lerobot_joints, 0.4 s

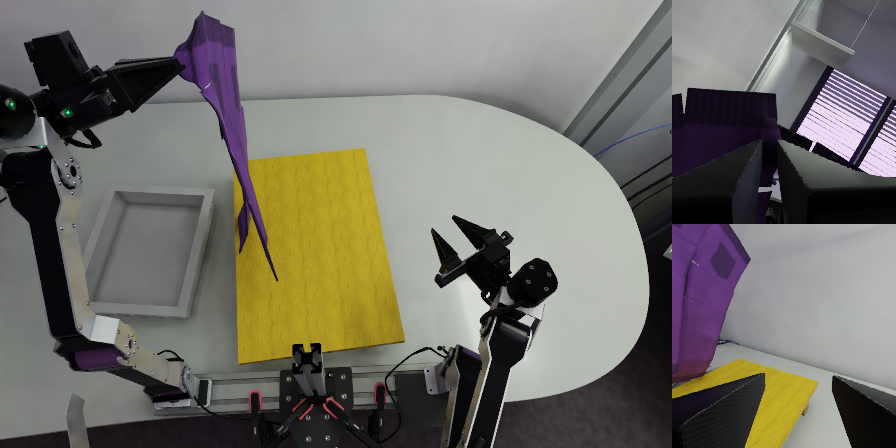R joints -28 31 29 -4 -57 -7, 244 -257 314, 87 48 -7, 48 -87 3, 51. L joints 4 93 127 -4 73 -60, 304 145 657, 31 -94 17, -84 -19 51, 12. Camera -100 -25 1004, 46 -3 -89, -5 -100 1
{"right_j1.pos": -28.3, "right_j2.pos": 31.4, "right_j3.pos": 28.5, "right_j4.pos": -3.8, "right_j5.pos": -57.4, "right_j6.pos": -7.4, "right_grip.pos": 57, "left_j1.pos": 4.5, "left_j2.pos": 92.7, "left_j3.pos": 127.0, "left_j4.pos": -3.5, "left_j5.pos": 72.8, "left_j6.pos": -60.4, "left_grip.pos": 13}

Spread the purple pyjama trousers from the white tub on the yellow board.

{"right_j1.pos": -29.3, "right_j2.pos": 34.1, "right_j3.pos": 31.3, "right_j4.pos": -5.3, "right_j5.pos": -60.8, "right_j6.pos": -8.5, "right_grip.pos": 54, "left_j1.pos": -1.9, "left_j2.pos": 94.1, "left_j3.pos": 126.8, "left_j4.pos": -21.6, "left_j5.pos": 77.2, "left_j6.pos": -37.8, "left_grip.pos": 0}
